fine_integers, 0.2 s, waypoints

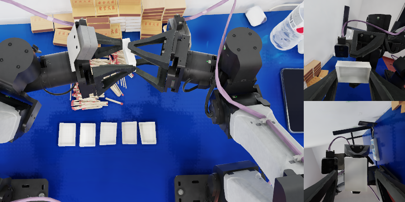R 236 -41 217, 21 98 -7, -18 -3 -98, 58. L 236 -22 216, 21 -98 0, -95 -20 23, 48. Camera -2 0 852, 24 -10 -97, -3 -99 10
23631,-4087,21714,-16110,3091,-339,5837,23629,-2184,21555,14389,-9101,11924,4809

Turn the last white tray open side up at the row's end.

23635,-4096,21708,-16111,3085,-339,5910,23472,-2054,21456,14406,-9112,11887,4290
